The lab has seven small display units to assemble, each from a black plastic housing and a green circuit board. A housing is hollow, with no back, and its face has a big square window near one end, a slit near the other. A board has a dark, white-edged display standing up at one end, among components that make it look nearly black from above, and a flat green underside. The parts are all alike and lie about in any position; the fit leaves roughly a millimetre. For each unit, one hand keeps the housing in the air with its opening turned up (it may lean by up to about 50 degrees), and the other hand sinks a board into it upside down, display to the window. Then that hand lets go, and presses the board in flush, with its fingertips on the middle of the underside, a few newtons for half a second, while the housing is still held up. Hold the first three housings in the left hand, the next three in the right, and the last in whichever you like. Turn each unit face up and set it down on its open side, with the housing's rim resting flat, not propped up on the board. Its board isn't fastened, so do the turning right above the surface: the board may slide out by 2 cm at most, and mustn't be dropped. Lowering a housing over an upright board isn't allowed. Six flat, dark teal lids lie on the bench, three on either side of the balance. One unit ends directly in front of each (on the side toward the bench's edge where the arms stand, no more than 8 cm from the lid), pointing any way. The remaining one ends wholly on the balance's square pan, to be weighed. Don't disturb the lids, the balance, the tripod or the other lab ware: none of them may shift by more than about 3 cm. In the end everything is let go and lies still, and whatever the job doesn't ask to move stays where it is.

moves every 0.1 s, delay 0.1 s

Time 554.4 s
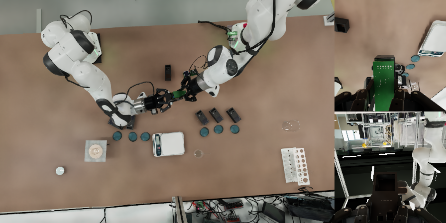C583 R516811304593470520479500598041e401734336 L521805306443581484524497403035e629709397

L498501499503502499490
L498501499503502499490
L498502499503502499490
L498503500
L497503500
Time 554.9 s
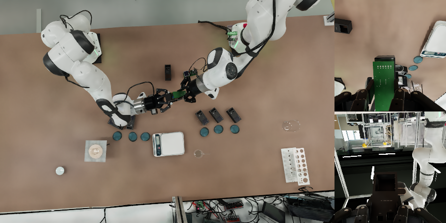C583 R516811304593470520479500598041e401734336 L520805305444582488522500402035e628709396

L497504500
L497504500
L497504500
L496505500
R500499501 L496505500
